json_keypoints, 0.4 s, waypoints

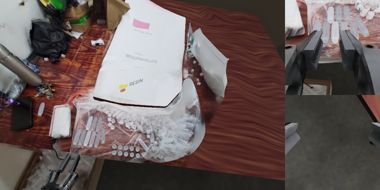R 312 -482 148, 29 -4 -96, 60 -77 21, 83. L 549 87 88, 83 -14 -54, -17 -99 0, 23. Camera 527 -132 651, 46 -12 -88, -8 -99 9
{"right": {"points": [277.1, -477.1, 262.5, 281.3, -441.8, 137.0, 342.6, -521.2, 158.6]}, "left": {"points": [449.2, 104.2, 152.7, 545.0, 66.2, 87.7, 552.3, 108.6, 87.9]}}

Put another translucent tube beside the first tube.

{"right": {"points": [276.2, -475.6, 261.3, 280.5, -440.2, 135.8, 341.8, -519.6, 157.4]}, "left": {"points": [437.9, 54.6, 133.0, 533.3, 15.1, 68.5, 541.0, 56.1, 68.3]}}
